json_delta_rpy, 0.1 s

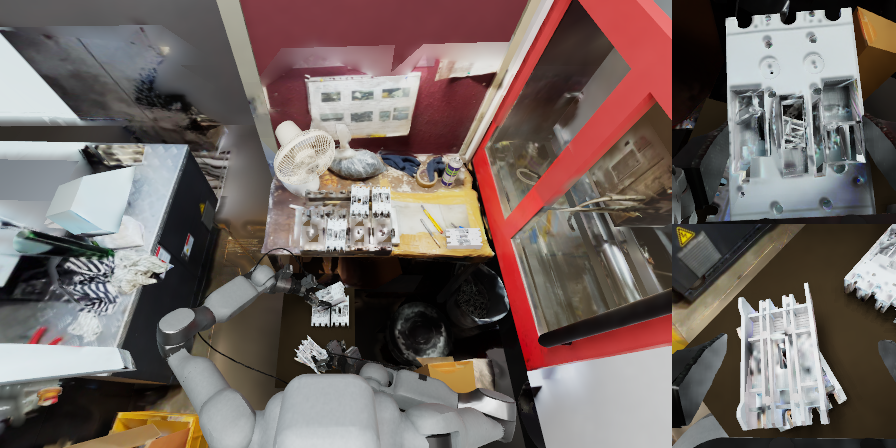R 252 63 -102, 39 59 -71, 66 -71 -24, 96. L 452 36 -82, -8 -81 -58, -92 -16 35, 74. Camera 65 -26 1229, 49 3 -87, 1 -100 -2

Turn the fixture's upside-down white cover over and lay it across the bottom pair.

{"right": {"position": {"x": -4.5, "y": 8.6, "z": -0.2}, "rotation": {"roll": -4.0, "pitch": 0.4, "yaw": 1.1}, "grip": 0.97}, "left": {"position": {"x": 4.0, "y": 1.4, "z": -6.1}, "rotation": {"roll": 5.5, "pitch": -3.8, "yaw": -2.8}, "grip": 0.33}}
